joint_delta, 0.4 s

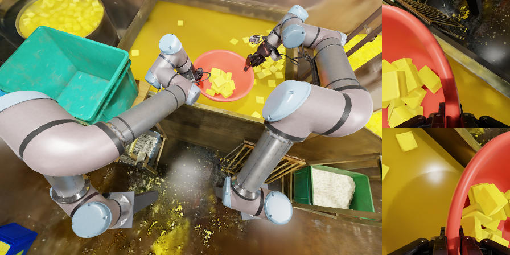R joints 70 -54 65 -88 -72 -38, 707 -377 253, -10 38 -92, -25 88 39, 18. L joints 50 -60 85 -134 -103 -57, 617 -75 252, 11 -38 -92, -25 89 -39, 18. Camera 111 -4 953, 34 -4 -94, -5 -100 3

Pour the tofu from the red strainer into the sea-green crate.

R517478507513504518483 L513463521521496513482
